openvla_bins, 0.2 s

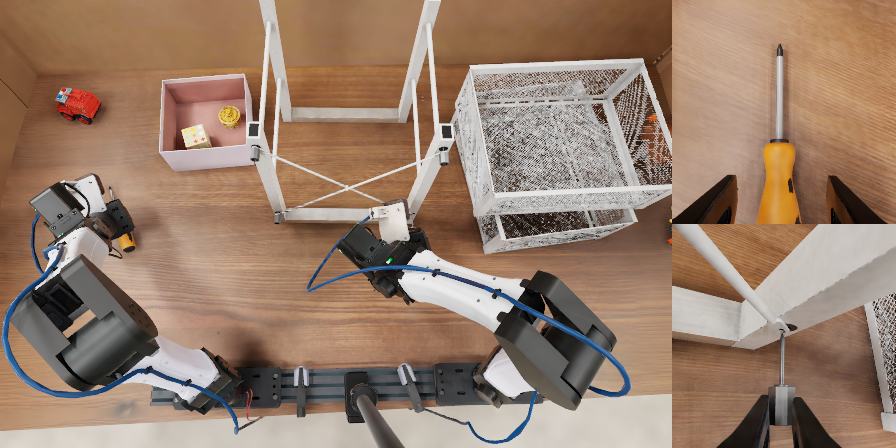R 155 21 866, 39 -38 84, 86 -18 -48, 13. L -471 -16 892, -26 -23 94, 90 -41 15, 44. Camera 893, 0 -34 -94

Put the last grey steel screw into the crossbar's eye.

128 128 128 128 127 128 0 128 128 128 128 128 128 119
